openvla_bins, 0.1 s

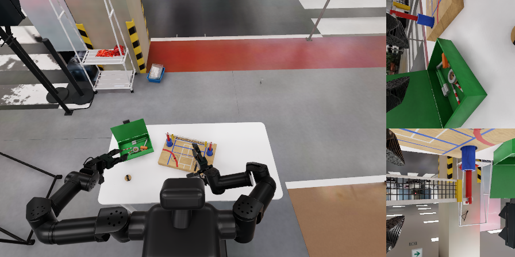R -5 110 1322, -43 -76 49, 0 -54 -84, 79. L -440 152 1294, 46 -29 84, -86 -37 35, 47. Camera 1327, -1 -55 -84

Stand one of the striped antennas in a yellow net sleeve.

135 132 124 128 128 128 215 126 126 133 127 124 134 116
